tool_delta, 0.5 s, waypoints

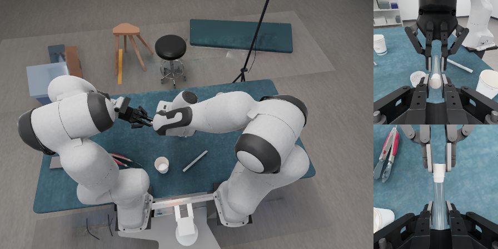R -121 926 494, -41 91 8, 19 1 98, 19. L -195 904 510, 89 42 -17, -18 -1 -98, 18. Camera 1095, 0 88 48, 100 0 0

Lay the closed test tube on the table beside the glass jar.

R499499500500500500482 L499501503500500500482
